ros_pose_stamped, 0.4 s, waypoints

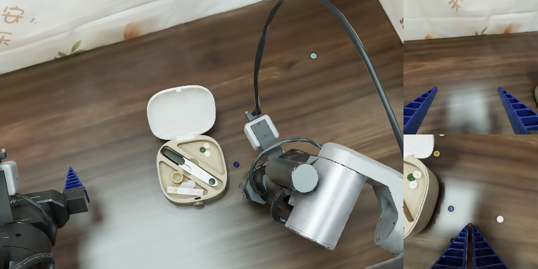R 364 -145 12, 47 8 -88, 17 -99 0, 10. L 439 218 115, 81 -13 -57, -14 -99 2, 103. Camera 153 38 881, 34 -11 -94, -31 -95 0
right_pose: {position: {x: 0.3638, y: -0.1453, z: 0.0121}, orientation: {x: -0.966, y: -0.084, z: -0.244, w: 0.021}}
right_gripper: {position: 0.0097}
left_pose: {position: {x: 0.4394, y: 0.2180, z: 0.1147}, orientation: {x: 0.883, y: -0.059, z: 0.463, w: 0.042}}
left_gripper: {position: 0.1034}

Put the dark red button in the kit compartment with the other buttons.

right_pose: {position: {x: 0.3743, y: -0.1328, z: 0.0295}, orientation: {x: -0.966, y: -0.090, z: -0.242, w: 0.023}}
right_gripper: {position: 0.0022}
